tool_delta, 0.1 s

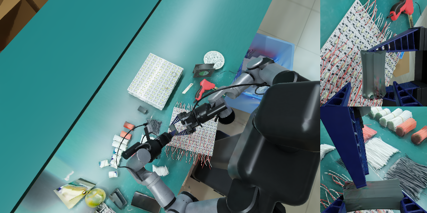R 81 1017 156, -77 50 -39, -45 0 89, 59. L 63 1002 136, 54 62 57, 57 -77 29, 54. Camera 1143, 0 96 28, 100 0 0

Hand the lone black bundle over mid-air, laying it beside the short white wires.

R500500500500500500459 L500500509500500500499
